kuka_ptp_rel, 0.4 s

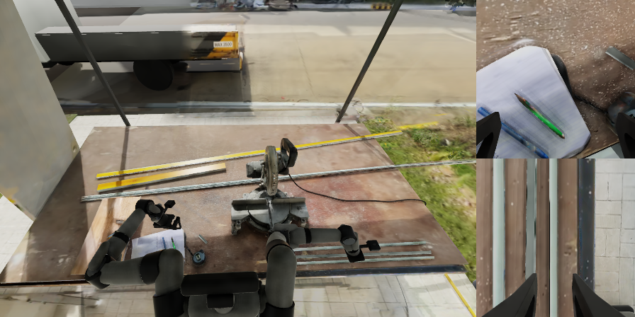R joints -35 -6 97 -96 -45 68 -10, 194 -619 111, -1 -48 -88, -100 2 0, 26. L joints -24 70 -24 -108 82 75 -2, 387 293 129, 4 -29 -96, -27 -92 27, 88. Camera -119 -39 1187, 68 -3 -73, -6 -100 -1

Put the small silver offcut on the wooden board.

R: GRIP(26.0)
L: PTP_REL {A1 -5.60, A2 -8.16, A3 -8.32, A4 2.03, A5 2.47, A6 2.77, A7 9.81}
L: GRIP(89.2)
